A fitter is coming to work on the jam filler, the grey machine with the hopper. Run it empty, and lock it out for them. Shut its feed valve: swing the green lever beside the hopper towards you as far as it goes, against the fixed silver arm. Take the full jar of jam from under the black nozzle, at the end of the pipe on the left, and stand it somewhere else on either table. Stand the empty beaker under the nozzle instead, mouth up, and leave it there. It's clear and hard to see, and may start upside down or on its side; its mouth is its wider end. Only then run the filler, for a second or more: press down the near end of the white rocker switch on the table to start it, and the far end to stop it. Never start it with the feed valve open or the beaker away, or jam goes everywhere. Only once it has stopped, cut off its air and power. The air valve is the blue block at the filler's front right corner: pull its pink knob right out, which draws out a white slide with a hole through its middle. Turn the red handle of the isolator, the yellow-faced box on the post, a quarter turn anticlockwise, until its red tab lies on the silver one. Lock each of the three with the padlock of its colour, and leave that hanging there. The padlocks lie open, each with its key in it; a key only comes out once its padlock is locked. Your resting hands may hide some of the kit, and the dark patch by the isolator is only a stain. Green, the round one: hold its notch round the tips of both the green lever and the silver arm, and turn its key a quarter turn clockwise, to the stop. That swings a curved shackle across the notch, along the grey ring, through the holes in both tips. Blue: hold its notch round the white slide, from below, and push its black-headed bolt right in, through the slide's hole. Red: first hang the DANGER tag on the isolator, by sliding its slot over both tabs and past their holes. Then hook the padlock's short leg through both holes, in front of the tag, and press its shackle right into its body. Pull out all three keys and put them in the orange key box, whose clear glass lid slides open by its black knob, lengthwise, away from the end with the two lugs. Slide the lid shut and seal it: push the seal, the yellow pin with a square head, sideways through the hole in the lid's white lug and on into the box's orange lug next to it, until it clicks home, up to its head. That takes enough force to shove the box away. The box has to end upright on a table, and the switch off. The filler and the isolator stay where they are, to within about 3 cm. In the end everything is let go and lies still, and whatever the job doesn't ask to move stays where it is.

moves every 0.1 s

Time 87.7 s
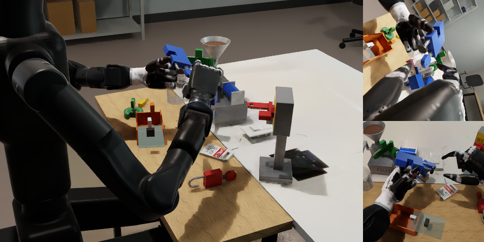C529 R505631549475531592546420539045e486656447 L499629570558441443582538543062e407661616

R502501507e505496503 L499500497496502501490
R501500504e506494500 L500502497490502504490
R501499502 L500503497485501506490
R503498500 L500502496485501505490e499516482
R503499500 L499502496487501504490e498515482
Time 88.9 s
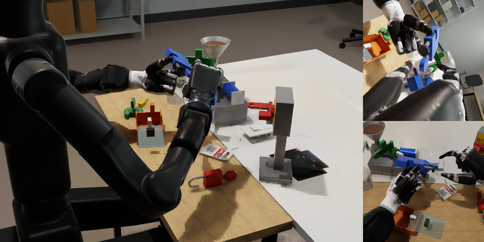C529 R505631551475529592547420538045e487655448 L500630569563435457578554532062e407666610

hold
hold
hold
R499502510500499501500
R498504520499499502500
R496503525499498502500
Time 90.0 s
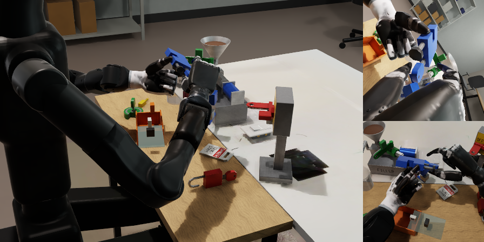C529 R505633562473529592549422539045e489656457 L499630569562435457578554531062e407666610

R497501510e504496506
R498499506
R499498506
R498500507
R497500509
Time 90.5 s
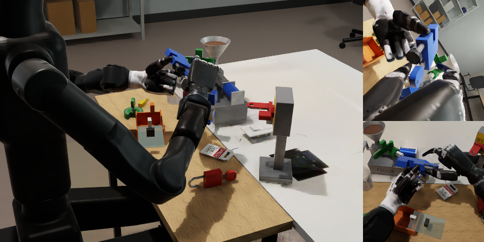C529 R504633565473530591549423540045e490655460 L499630569562435457578554531062e407666610

R497500507
R498499504501500500460
R499499502501500500460
R499500501500500500479
R499500501500500500488
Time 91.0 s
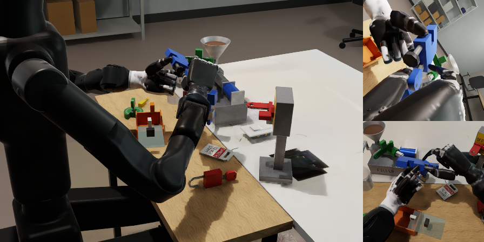C529 R504633566473529592549423540017e490655461 L499631569562435456578554531062e407666610

R499500501500500500488
R499500501500500500488
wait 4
L500500499500500500521
L500500499500500500521
L500500500500500500516
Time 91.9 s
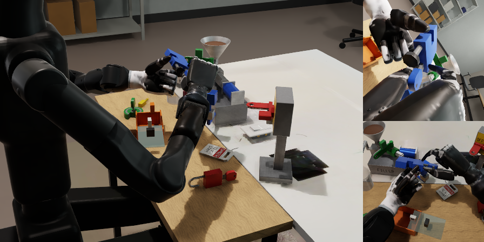C529 R503634566472530591549423540017e490656461 L499630569562435457578554531072e407666610

L500501501500499501505
hold
hold
hold
hold
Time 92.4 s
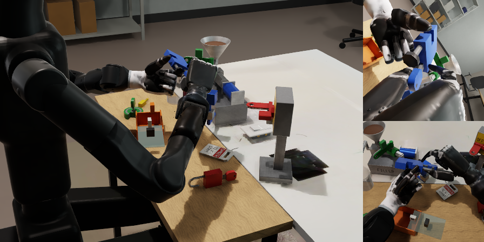C529 R503634566472530591549423541017e490656461 L499630569563435457578554531073e407666610

hold
L494507504
L489512507
L488514509501500500500
L489513509
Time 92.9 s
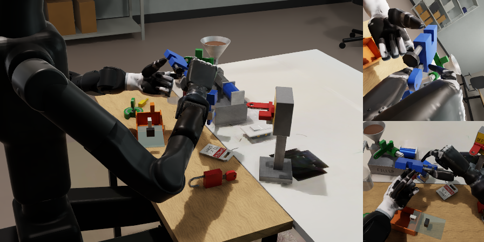C529 R503634566472530591549423541017e490656461 L496633571562435456578554531073e402667611

L491511508
L493509506e485505498
L494508505e487506496
L495507505
L495507504
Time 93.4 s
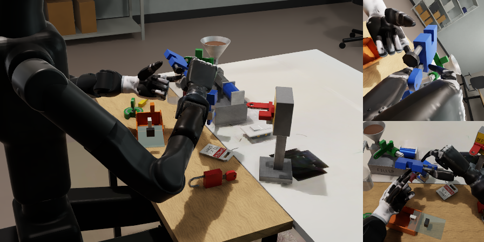C529 R503634566472530591549423540017e490656461 L493636573562434457579554530073e396668611

L495507504
L496506505
L497504504
L499501503
hold
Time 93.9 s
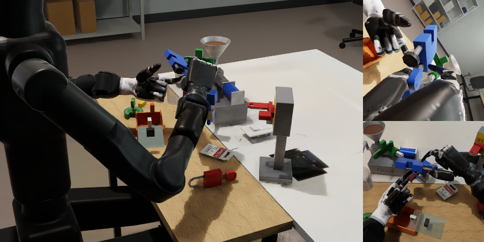C529 R503634566472530591549423540017e490656461 L492638573562435456578554531073e394669611

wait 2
R496490492502499503490
R493480485503498507490
R491480481503498510490
R492485480502499511490
R493494479501501513490
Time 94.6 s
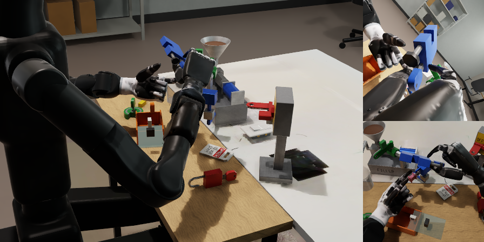C529 R500624560467519592559428536017e488656456 L492638574562435456578554531073e394668611

R495502477499503515490
R497512476498504517490
R499517475498505517490
R502526477496506518490
R502531479495507518490
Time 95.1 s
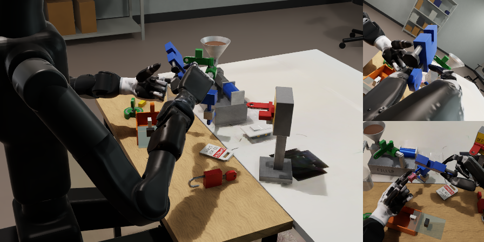C529 R500629549471513595580450532017e480662447 L492638574562435456578554531073e394668611

R503536484495508517490
R502538489495508517490
R502540494494508516490
R501540498495508515490
R499532501496505512490
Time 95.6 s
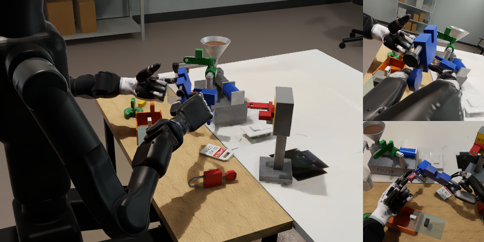C529 R503646545482515597594475521017e472667443 L492638574562435456578554531073e394668611

R498532504496505511490
R500535506494506511490e545461490
R505531504491504506490
R507524507495504505490
R503529511496505507490
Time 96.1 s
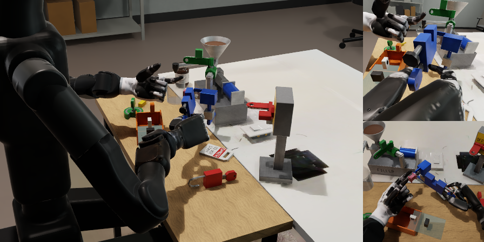C529 R505663546491520597599494511017e481659442 L492638574562435456578554531073e394668611

R501535512495505509490e505503517
R499533514496504509490
R502528515497504508490
R503519521498502506490e507502524
R503512526499501503490e512497527
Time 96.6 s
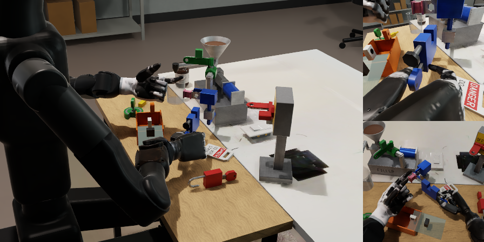C529 R506678552496527596600509502017e482661451 L492638574562435456578554531073e394668611

R505499529
R505494528
R503494524
R500496516e514489515
R500497514e515486513
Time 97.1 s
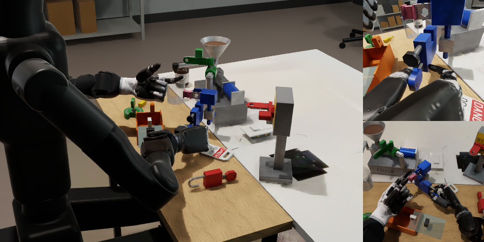C529 R508678562496526596600510502017e487659461 L492638574562435456578554531073e394668611

R503496513
R504496512
R501497511
R499498511e508491510
R500499510e510490511
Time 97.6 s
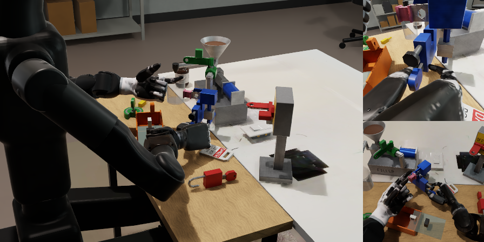C529 R510678566496526596600509501017e490656465 L492638574562435456578554531073e394668611

R502497511
R501496508
R498498505
R498499502
R499500502
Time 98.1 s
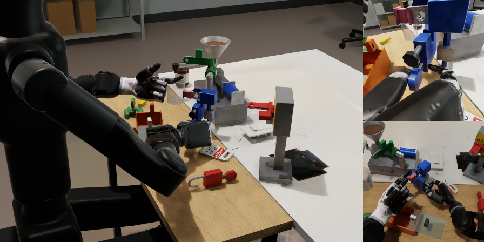C529 R511677568496526596600508502017e491654467 L492638574562435456578554531073e394668611

R499500502
R498500502
R498499501
hold
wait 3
R498498500501500499490
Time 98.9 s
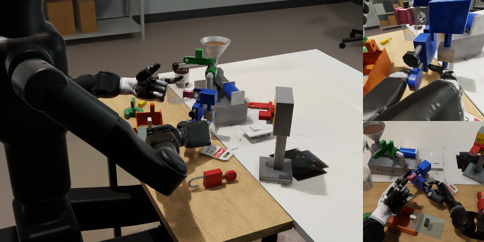C529 R510677568495526596600508502017e491654467 L492638574562435456578554531073e394668611

R496496501500500498490
R498494500
R501492499
R503492499
R503492499e508490501
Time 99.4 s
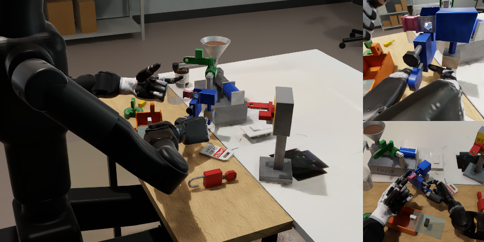C529 R509674569495526596600508503017e492653468 L492638574562435456578554531074e394668611

R504496498e507492501
R503496499
R503498499
R502498499
R502498499
R502499499
R502499499
R502499500
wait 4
R500496500
R500492500
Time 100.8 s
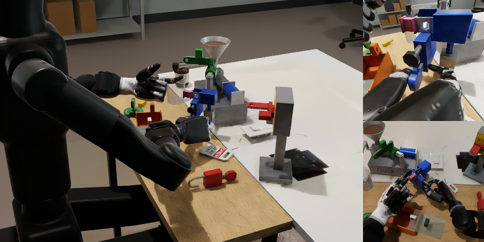C529 R509674568495527596600507503017e494651468 L492638574562435456578554531074e394668611

R500489501
R500485502
R500484504
R500483507504500499490
R501483508504500499490e508488508
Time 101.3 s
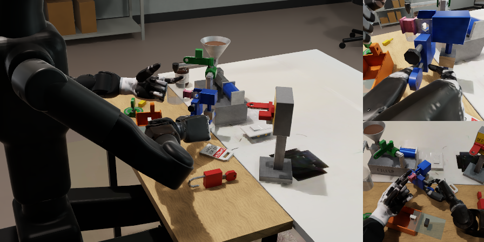C529 R510673567496529595600508502017e495650468 L492638574562435456578554531074e394668611

R501482509504500499490e510486509
R501482508504499498490
R501483507504499498490
R500483506505499499490
R500484506505500499490
R500484506505500499490
R500484506505500499490
